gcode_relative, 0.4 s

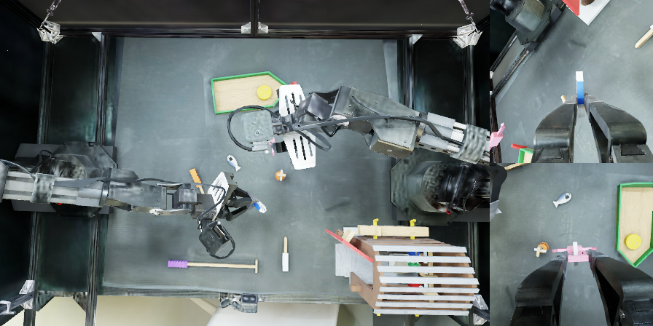R 92 -43 233, -7 42 -91, 98 18 0, 20. L -45 -6 158, -7 -85 -52, -70 41 -58, 6. Camera -6 -1 870, 7 2 -100, 2 -100 -2

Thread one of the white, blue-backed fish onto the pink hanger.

T1 G91 G1 X0.0 Y0.0 Z0.0 A0.0 B0.0 C0.0 S0.4
T2 G91 G1 X12.8 Y-13.8 Z9.2 A-5.6 B12.4 C9.2 S0.0
